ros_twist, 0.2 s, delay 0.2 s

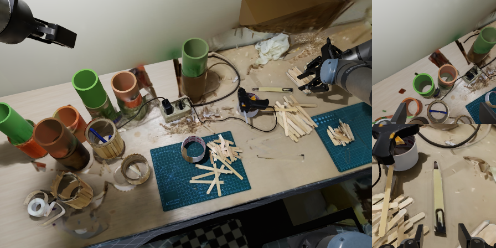R 574 -557 67, 21 58 -79, 94 -34 0, 47. L 555 170 547, 43 -22 -88, -51 -86 -3, 87. Camera 94 20 1010, 41 -11 -90, -26 -96 0

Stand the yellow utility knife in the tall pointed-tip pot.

right_twist: {linear: {x: 0.000, y: -0.003, z: 0.002}, angular: {x: 0.00, y: 0.00, z: 0.00}}
right_gripper: {position: 0.047}
left_twist: {linear: {x: 0.000, y: 0.000, z: 0.000}, angular: {x: 0.00, y: 0.00, z: 0.00}}
left_gripper: {position: 0.087}
